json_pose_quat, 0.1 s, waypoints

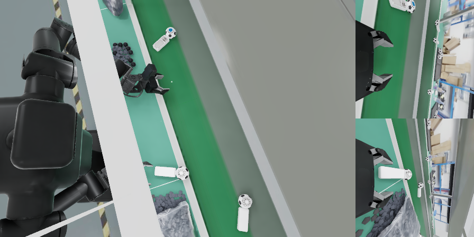R 254 -104 86, 92 -13 -36, -13 -99 1, 81. L 345 364 135, 77 23 -59, 33 -94 7, 79. Camera 387 -102 1158, 1 26 -97, 100 -5 0
{"right": {"position": [0.254, -0.104, 0.086], "rotation": [0.043, 0.824, -0.050, 0.563], "gripper": 0.081}, "left": {"position": [0.345, 0.364, 0.135], "rotation": [0.047, -0.876, -0.166, -0.451], "gripper": 0.079}}

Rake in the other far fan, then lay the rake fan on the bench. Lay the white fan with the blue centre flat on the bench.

{"right": {"position": [0.246, -0.078, 0.066], "rotation": [0.039, 0.827, -0.056, 0.557], "gripper": 0.080}, "left": {"position": [0.330, 0.469, 0.127], "rotation": [0.084, -0.877, -0.230, -0.413], "gripper": 0.080}}
